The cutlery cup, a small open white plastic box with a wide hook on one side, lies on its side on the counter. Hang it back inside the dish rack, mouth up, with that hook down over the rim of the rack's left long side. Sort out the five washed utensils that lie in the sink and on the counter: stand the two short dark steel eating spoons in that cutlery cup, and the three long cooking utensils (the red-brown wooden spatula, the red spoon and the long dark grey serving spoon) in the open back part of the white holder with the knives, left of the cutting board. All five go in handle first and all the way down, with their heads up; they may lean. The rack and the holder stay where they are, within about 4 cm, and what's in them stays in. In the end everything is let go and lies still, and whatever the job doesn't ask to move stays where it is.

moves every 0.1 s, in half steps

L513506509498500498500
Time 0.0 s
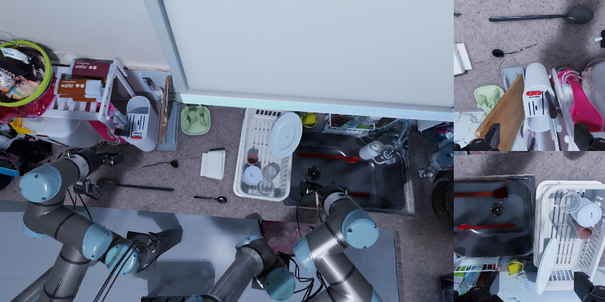C577 R579718277504588547401498513088 L401715304507587548401501514087

L548526529493500495500
L603558557485502492500
L670600581474502487500
L736646594466502486500
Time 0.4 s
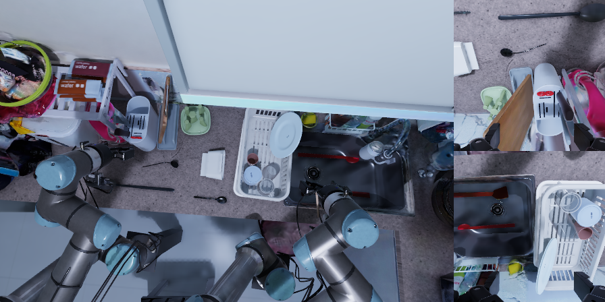C577 R579718277504588547401498513088 L408719308510589545401503514087

L700626576470500487500
L739660565464500488500
L678624542473498493500
L721664529467498494500
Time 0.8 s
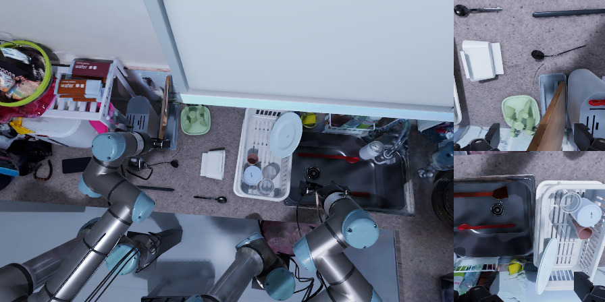C577 R579718277504588547401498513088 L435736318515594532402511514087

L669628517475498495500
L711672500467498496500
L660634494475498497500
L694676474468496500500
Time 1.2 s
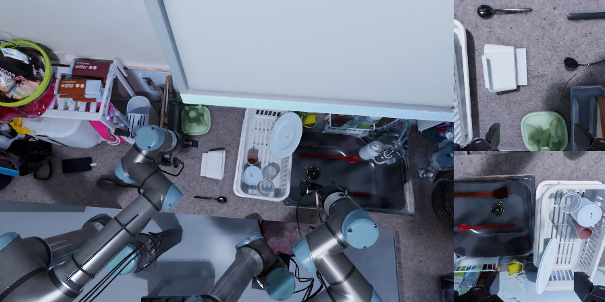C577 R579718277504588547401498513088 L458754320516596520402514511087

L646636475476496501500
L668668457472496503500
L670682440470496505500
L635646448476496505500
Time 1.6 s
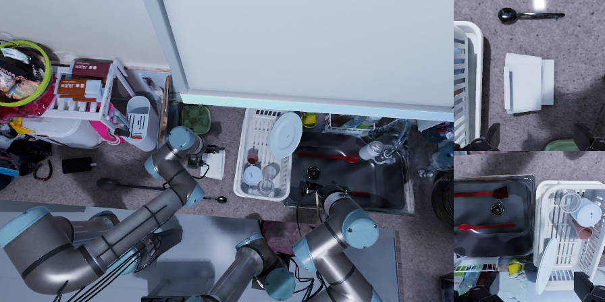C577 R579718277504588547401498513088 L480776315515598508401515508087

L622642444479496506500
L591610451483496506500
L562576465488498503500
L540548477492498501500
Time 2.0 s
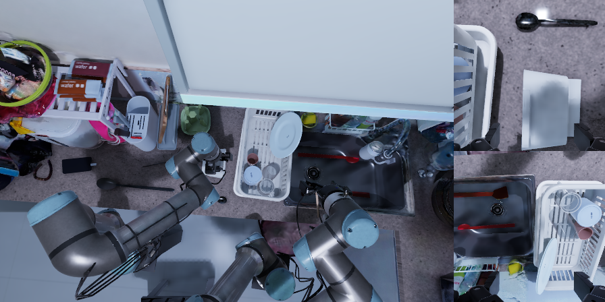C577 R579718277504588547401498513088 L491789310513599501401513505087

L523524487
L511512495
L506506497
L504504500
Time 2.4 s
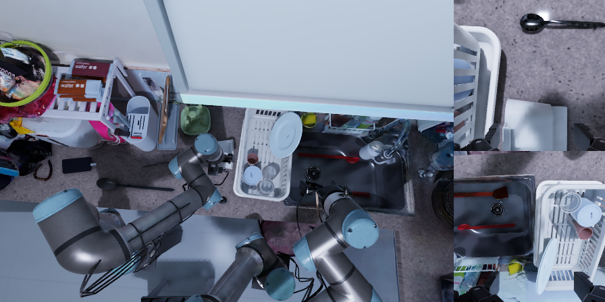C577 R579718277504588547401498513088 L494792308513599499401513504087

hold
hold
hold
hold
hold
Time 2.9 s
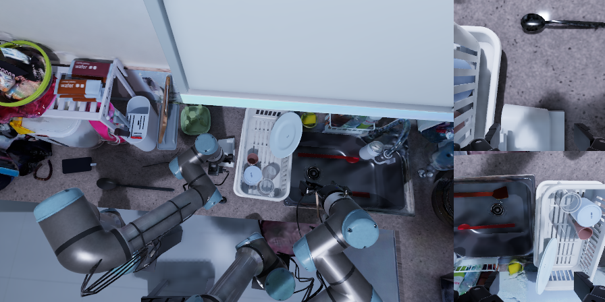C577 R579718277504588547401498513088 L494792308513599499401513504087

L507500509500500496460
L516502518501500492460
L523504528501498488460
L521504526501498488490
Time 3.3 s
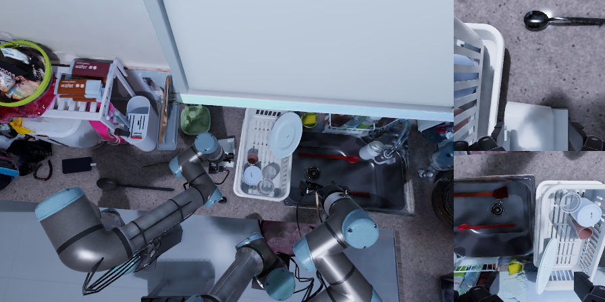C577 R579718277504588547401498513088 L496793310516599499401516504070

L523504530500498486460
L526504531500498484468
L528506533500498482482
L525504529500498486483
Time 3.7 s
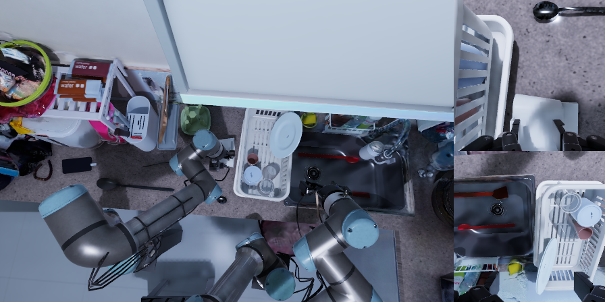C577 R579718277504588547401498513088 L498793313521598499402521503042

L525506529500498484488
L525506529498500486500
L526506531498500484500
L523504530498500486500
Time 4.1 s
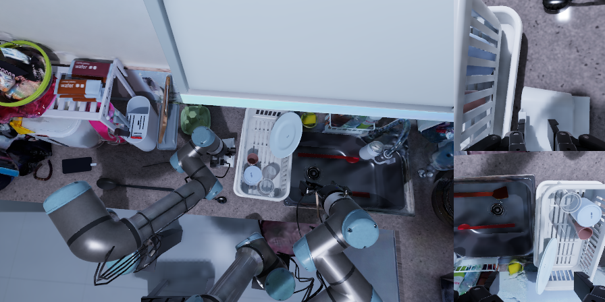C577 R579718277504588547401498513088 L502794316527596499404527503030

L523504528500498486500
L521504526501498488500
L521504524501498488500
L519504522501498488500
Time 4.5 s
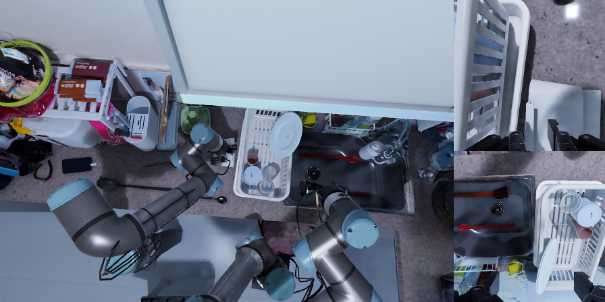C577 R579718277504588547401498513088 L505795320533594499406533502030

L516504520499498490500
L516504518499500490500
L512502515499500492500
L509504511
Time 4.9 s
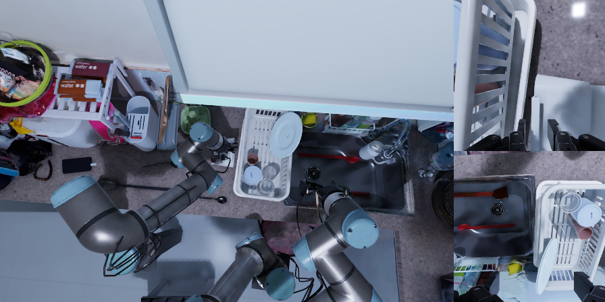C577 R579718277504588547401498513088 L507795322537593499407537502030

L507508507
L507510505
L506510503
L504510502
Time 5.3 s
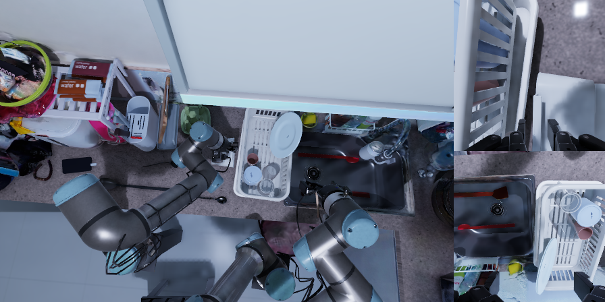C577 R579718277504588547401498513088 L507796322538592499408538502030

L504510502
L504510502
L504510500
L504508500
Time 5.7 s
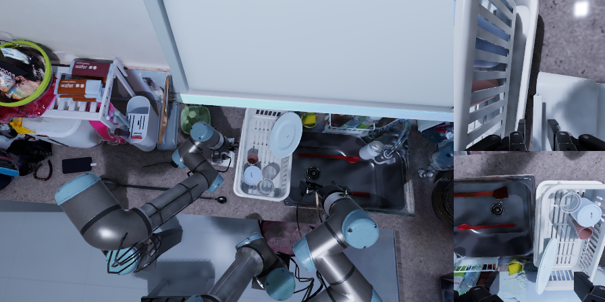C577 R579718277504588547401498513088 L508797322538592499408538502030

L504508500
L502508500
L502508500
L502508500
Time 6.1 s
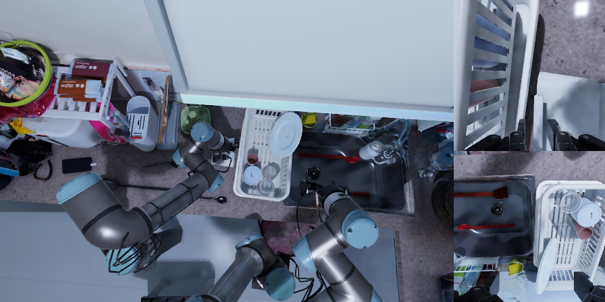C577 R579718277504588547401498513088 L508798322538592499408538502030

L502508500
L502510500
L502510500
L502508500
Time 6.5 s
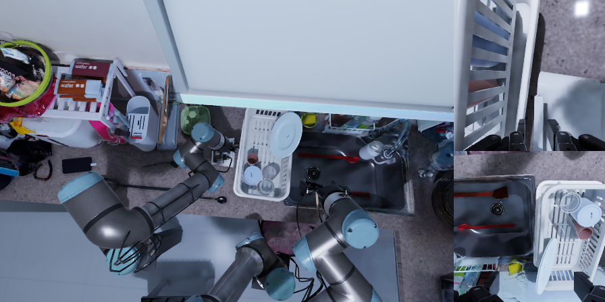C577 R579718277504588547401498513088 L509799323538592499408538502030

L502506500
L500504500
L500504500500500502470
L500502500500500500470
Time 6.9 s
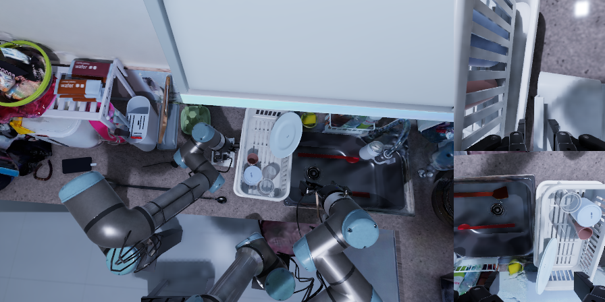C577 R579718277504588547401498513088 L509800322538592499408538502030

L500502500500500500470
hold
L500500500500500500480
L500500500500500500489
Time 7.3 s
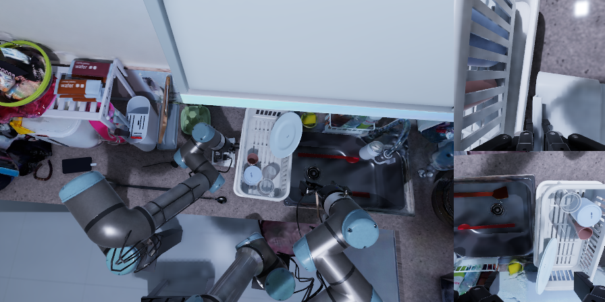C577 R579718277504588547401498513088 L509800323538592499408538502012

L498500500500500500489
L498500500500500500489
L498500500
L500500500
L500500500
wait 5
L491494493
L480490486
L480490486
L474488485500516500490
L472490483500532500490
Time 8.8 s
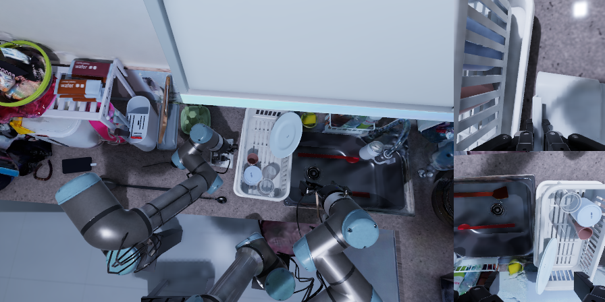C577 R579718277504588547401498513088 L507799321538593498408538503012

L468492482500546500490
L464494480500556500490
L464492480502560500490
L462494480502562498490
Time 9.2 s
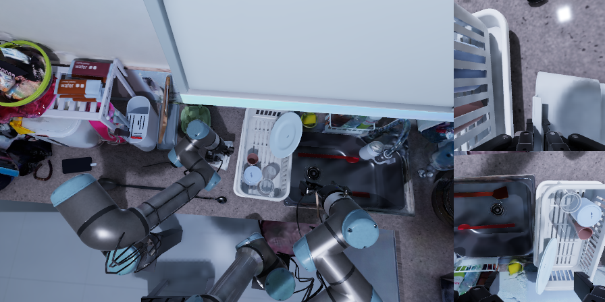C577 R579718277504588547401498513088 L502799318536593490410537523012

L462494480500564498490
L464494480500564498490
L464494480500566498490
L464494480500566498490
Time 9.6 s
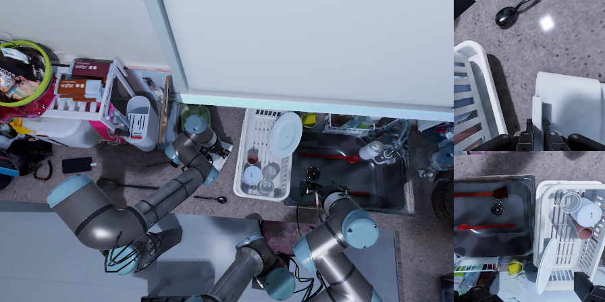C577 R579718277504588547401498513088 L497799316533593481420538546012

L464496480500566498490
L464496480500566500490
L464500480500566500490
L465504480500564500490
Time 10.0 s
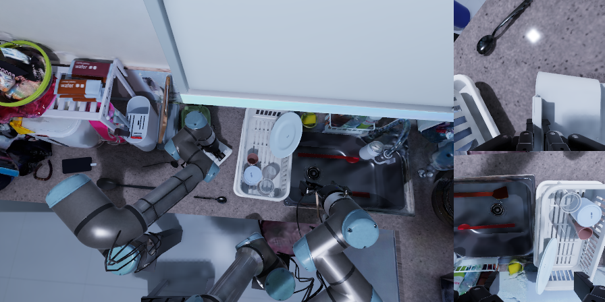C577 R579718277504588547401498513088 L493798313526592472436538566012

L465508480500564500490
L464510480500564500490
L472508485500550500490
L483504490500534500490
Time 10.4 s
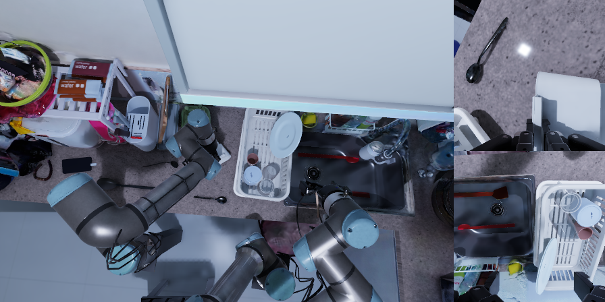C577 R579718277504588547401498513088 L489800311518592466454538580012

L491502495500520500521
L498500498500510500521
L500500500500504500521
L500500500500502500521
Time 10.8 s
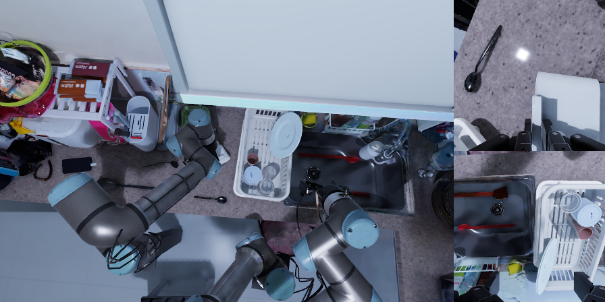C577 R579718277504588547401498513088 L488800310516592465459538583024

L502500500502500500517
hold
hold
hold
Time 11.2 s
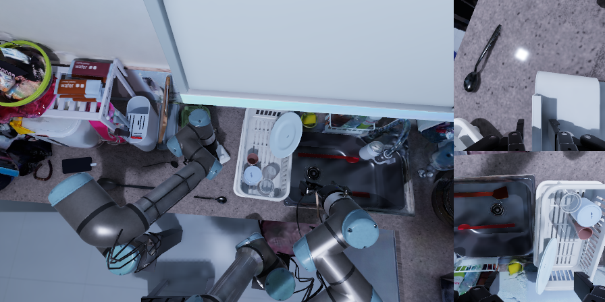C577 R579718277504588547401498513088 L488800310516593466460538583033

hold
hold
hold
hold
L497470506498502500508
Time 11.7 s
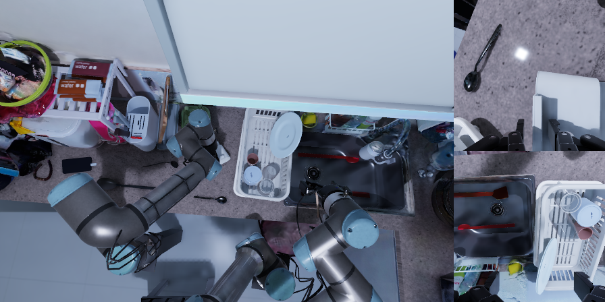C577 R579718277504588547401498513088 L488800310516593466459538583033

L493440511498502500508
L490438503505514506508
L487442493512528513508
L484458484518540518500
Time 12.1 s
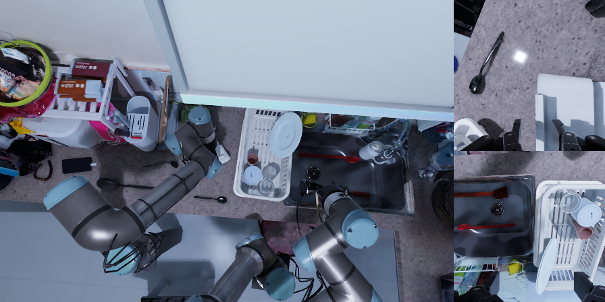C577 R579718277504588547401498513088 L487794311514593466461537585040

L483470478523550522500
L483478476525554523500
L483482476525558523500
L483486476525560521500
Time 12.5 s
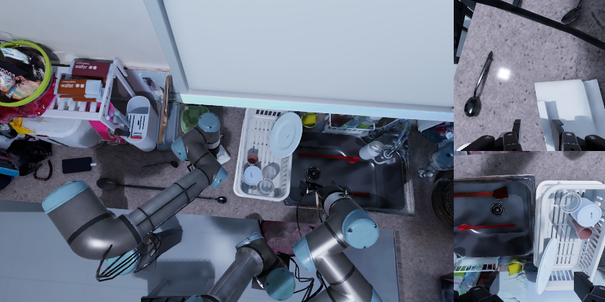C577 R579718277504588547401498513088 L485790308499597474477525594040

L483492476525560521500
L483494478524560519500
L484498480526560519500
L484500482526560517500
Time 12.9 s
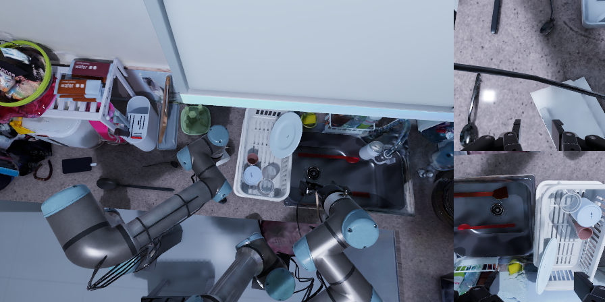C577 R579718277504588547401498513088 L483790305485598488503513599040

L486504481526560517500
L486506483528560517500
L486508483528560517500
L486512483530560519500
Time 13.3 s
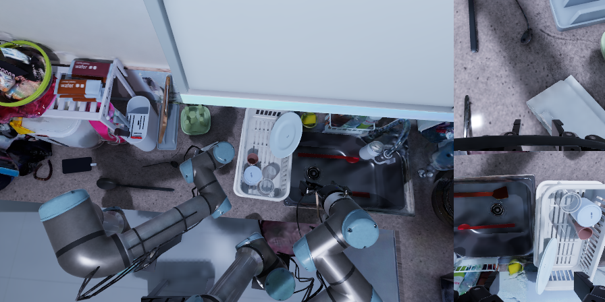C577 R579718277504588547401498513088 L481790303477597502524503597040

L486514483530558519500
L486516483531558521500
L486518483533556520500
L486522485533556522500
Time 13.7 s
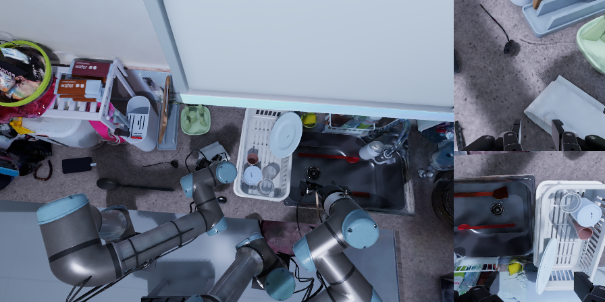C577 R579718277504588547401498513088 L480792301472594521547494588040

L484524486533554524500
L486526485535554526500
L486526485535552526500
L491520489527540521500
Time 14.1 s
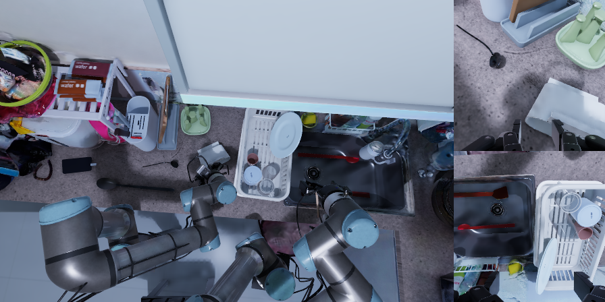C577 R579718277504588547401498513088 L477795299470585542568488572040

L491520489525536521500
L491518491525534521500
L493518491522530520500
L493518491522530520500
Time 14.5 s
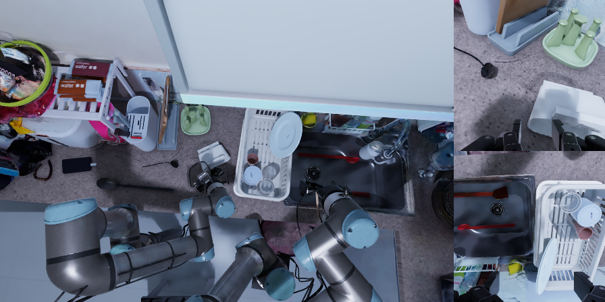C577 R579718277504588547401498513088 L476797297470578555579488560040

L493518493522528520500
L493518493520528520500
L495516494518524518500
L495516494518522516500
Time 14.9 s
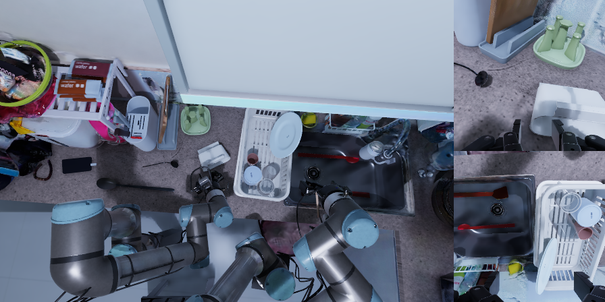C577 R579718277504588547401498513088 L476799296471570565586489550040

L497514494516522516500
L498514496516520514500
L498512496514520515500
L498512496514518515500
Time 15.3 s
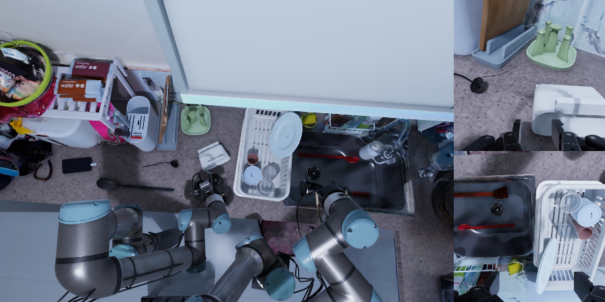C577 R579718277504588547401498513088 L475801296473564572591491542040

L498510498512516513500
L500510498509512511500
L500510498507510509500
L500510500507508507500
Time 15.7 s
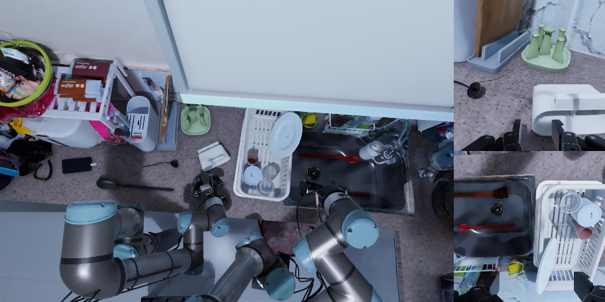C577 R579718277504588547401498513088 L475802296474560576593493537040

L500510500507506507500
L500510500505506507500
L502510500505506507500
L502508500505506507500
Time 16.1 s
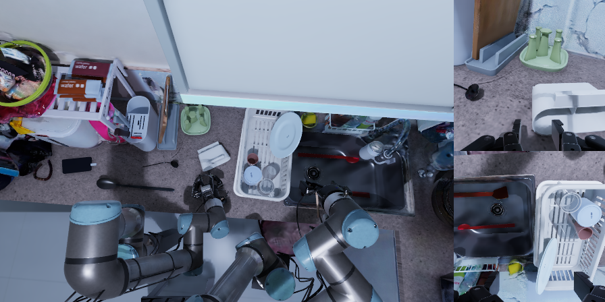C577 R579718277504588547401498513088 L475803296475557578594495534040

L502508500505506507500
L502508500505504507500
L500510500505504507500
L500508500505504506500
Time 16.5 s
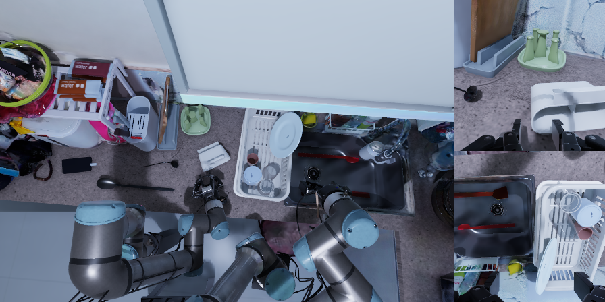C577 R579718277504588547401498513088 L475804296475555579595497532040

L500508500505504506500
L500504500
hold
hold
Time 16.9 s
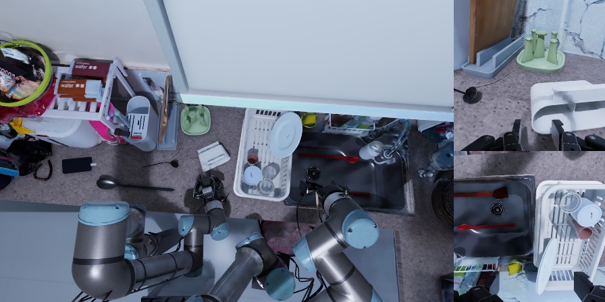C577 R579718277504588547401498513088 L475804296475553581595498530040

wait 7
L497506508
L492512519
L489516529
L486520534
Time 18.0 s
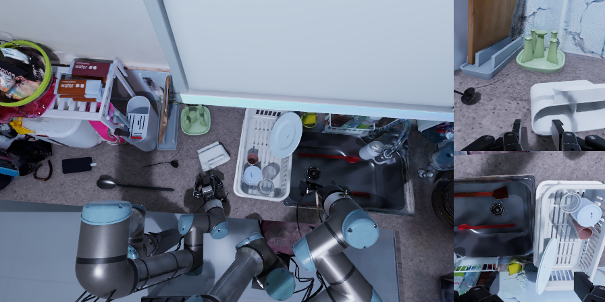C577 R579718277504588547401498513088 L475805297475553581595499530040

L484522538
L484524538
L486526540
L486526540
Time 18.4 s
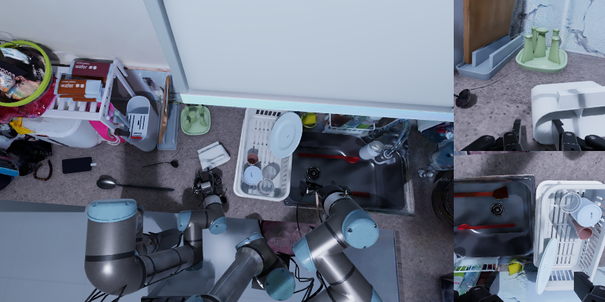C577 R579718277504588547401498513088 L473809302475553581595499530040

L486526540
L486526540
L489518529
L492512521
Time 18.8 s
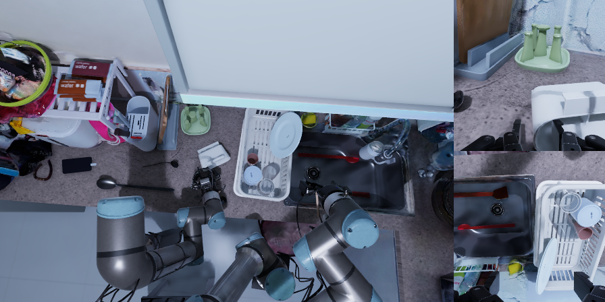C577 R579718277504588547401498513088 L472811306475553581595499530040

L495506511500500500460
L497504506500500500460
L496502502500500500460
hold
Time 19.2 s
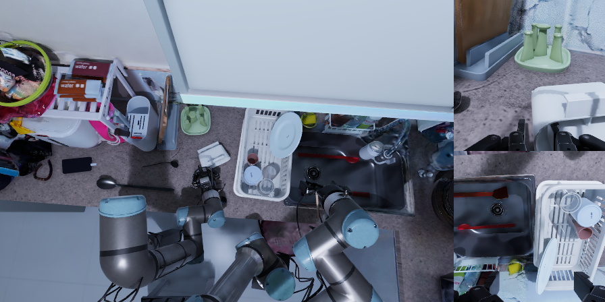C577 R579718277504588547401498513088 L471812307475553581595499530023

L498500500500500500470
L500500500500500500485
L500500500500500500493
L500500500500500500493
L500500500500500500493
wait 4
L505456509493490489493
